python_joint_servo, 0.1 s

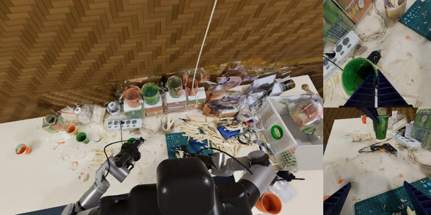R joints -44 -57 99 -93 134 34 86, 263 -33 69, 28 92 -26, 96 -29 0, 103. L joints 1 47 -19 -140 27 69 91, 334 170 140, 56 -30 -77, -68 -69 -23, 6. Camera 53 30 1275, 42 -3 -91, -9 -100 -1
right.servo_j([-0.764, -1.003, 1.727, -1.629, 2.343, 0.599, 1.499])
right.gripper.move(0.103)
left.servo_j([0.012, 0.826, -0.325, -2.439, 0.464, 1.206, 1.588])
left.gripper.move(0.006)

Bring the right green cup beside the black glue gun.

left.servo_j([0.000, 0.812, -0.379, -2.470, 0.448, 1.212, 1.609])
left.gripper.move(0.000)
